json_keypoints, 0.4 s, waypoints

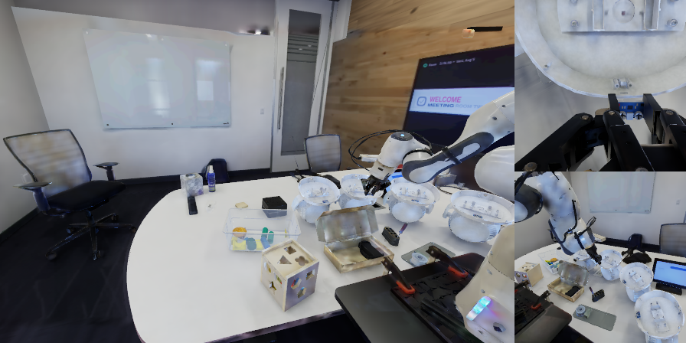R 585 -201 208, 38 -14 -91, -35 -94 0, 29. Camera -150 634 655, 89 -29 -35, -29 -96 3
{"arm": {"points": [538.7, -183.7, 317.0, 593.2, -178.1, 207.5, 576.1, -223.5, 207.5]}}

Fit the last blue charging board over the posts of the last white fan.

{"arm": {"points": [560.3, -192.5, 296.9, 609.8, -199.7, 187.4, 602.9, -218.7, 187.4]}}
